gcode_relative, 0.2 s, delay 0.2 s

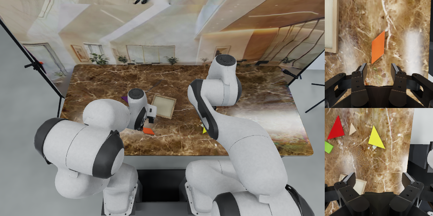R 334 -226 315, 2 -2 -100, -100 -3 -1, 85. L 323 112 106, 0 0 -100, -99 12 0, 45. Camera -139 9 1144, 48 -1 -88, -1 -100 1

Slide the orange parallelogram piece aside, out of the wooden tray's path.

T2 G91 G1 X-1.1 Y-4.8 Z-8.3 A0.0 B0.0 C0.0 S44.7
